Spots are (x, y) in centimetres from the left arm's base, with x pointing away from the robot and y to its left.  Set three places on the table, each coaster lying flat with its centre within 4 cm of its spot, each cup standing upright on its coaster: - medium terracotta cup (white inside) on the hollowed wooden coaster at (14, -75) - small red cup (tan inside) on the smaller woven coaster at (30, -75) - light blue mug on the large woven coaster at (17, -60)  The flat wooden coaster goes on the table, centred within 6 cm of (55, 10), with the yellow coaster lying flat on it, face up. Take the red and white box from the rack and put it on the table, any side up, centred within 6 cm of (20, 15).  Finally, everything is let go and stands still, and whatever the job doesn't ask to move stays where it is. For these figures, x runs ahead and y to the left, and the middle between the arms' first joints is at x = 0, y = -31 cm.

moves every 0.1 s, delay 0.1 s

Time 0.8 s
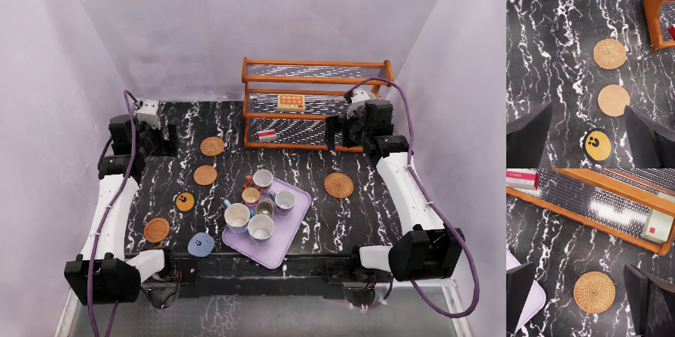C559 R564675391476557579596502527090 L428670385516549586598499483079

R509538505494508499500 L481531472487488497506
R508531505495506499500 L485524476490490497500
R508530505495507499500 L486524476490490497500
R508529506496507499500 L484525475490489497500
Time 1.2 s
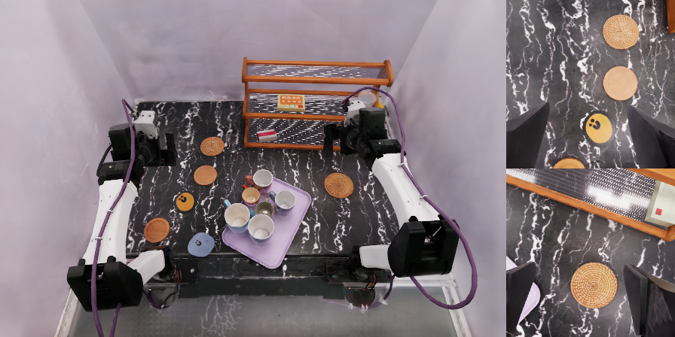C559 R566686391481564574597502523090 L423679379509558581600496492086

R509536505494508499500 L481531472488488497500
R508531505495507499500 L486525476490490498500
R508532505495507499500 L486525476489490498500
R508531506495507499500 L486525476489489498500
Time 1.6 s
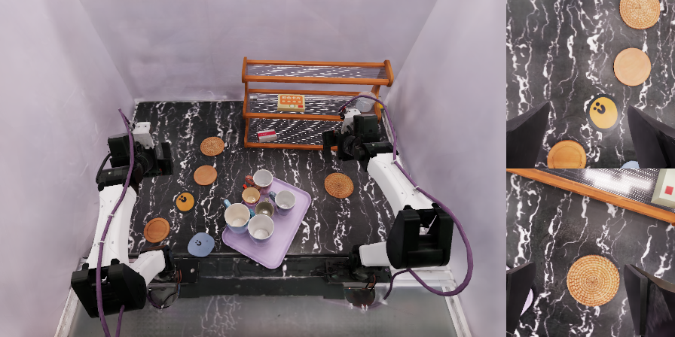C559 R567698390486571569598502518090 L419687372503566575600494502086

R509538506494508498500 L482530472487488497500
R508531505495506499500 L486525476490490497500
R508531504495507499500 L486526475489490497500
R508529505495507499500 L486527474489489498500
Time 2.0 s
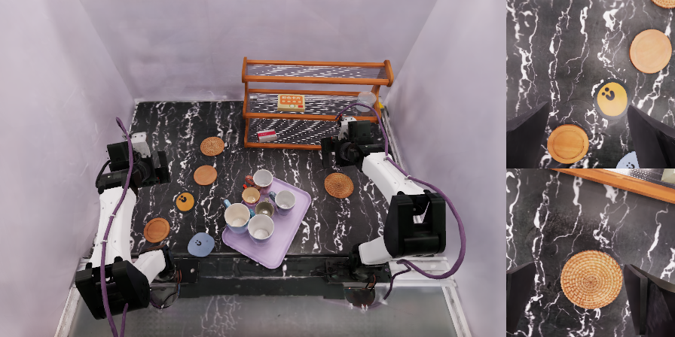C559 R569708389490577563599502514090 L414695367497574568599494511086

R509534506494509498500 L484532471487488498500
R509535504493508498500 L483535468486487498500
R509532503495508498500 L482536468485486497500
R507525504497506498500 L482535469485486497500
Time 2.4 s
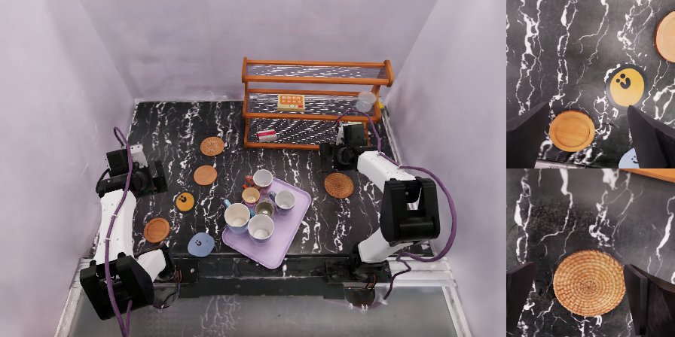C559 R571720389494583556600501509090 L409705359491582557597495523086

R506514505500505499500 L483535470485487497500
R505507505501504499500 L486534472486488497500
R504501505502504500500 L489530475487489497500
R503499505502503500500 L490524480489491498500
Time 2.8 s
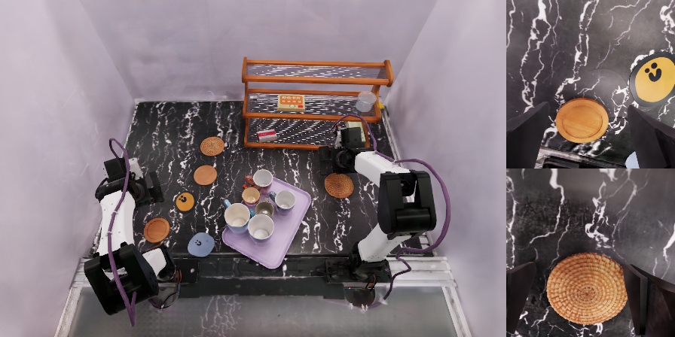C559 R571725389496584553600500507090 L404715351487589544594497535086

R503500504502503500500 L493516486492493499500
R503500503501503500500 L494514489494494499500
R503500503501503500500 L495513491495495499500
R503500503501503500500 L495513491496495499500
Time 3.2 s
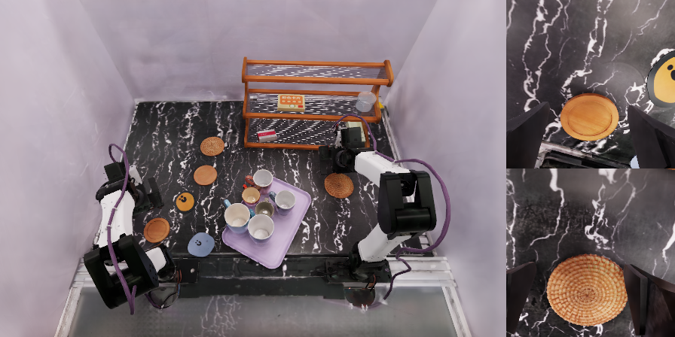C559 R571725389496584554600501506090 L402720347485592536592499540086

R503500503501503500500 L496512492496495499500
R503500503 L496511492497495499500
R503500503 L496510493497496499500
R503500503 L496511493496496499500
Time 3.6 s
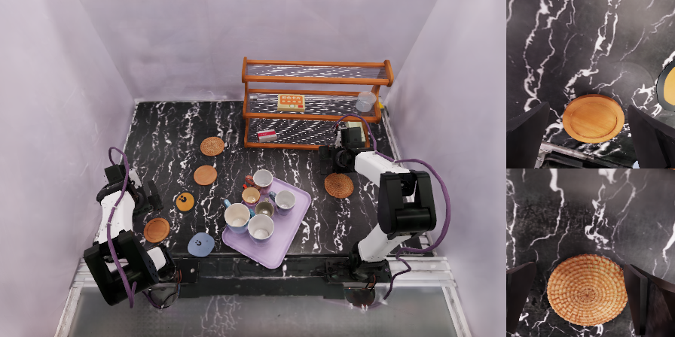C559 R571725389496584554600501506090 L401723345485593533590500543086

R503500503 L497509494497496499500
R503500502 L498506495498497499500
R502500501 L498503496498497499500
R502500501 L499502496499497499500
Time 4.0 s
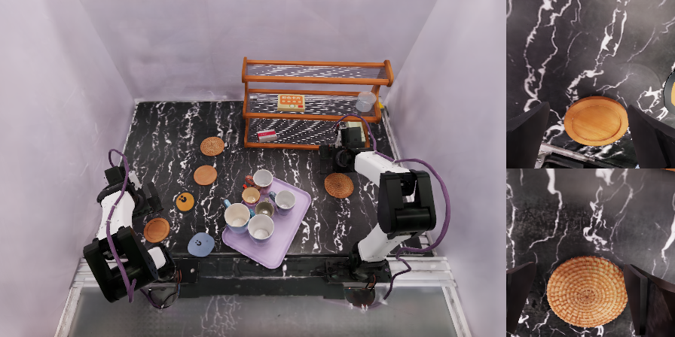C559 R572725390497584555600501504090 L400725344484594531590500544086

L499502497
L500501497
L500502497
L500502496
L500502496
L500502496
L500502496
L500502496
L500502496
L500502496
L500502496
L501501497
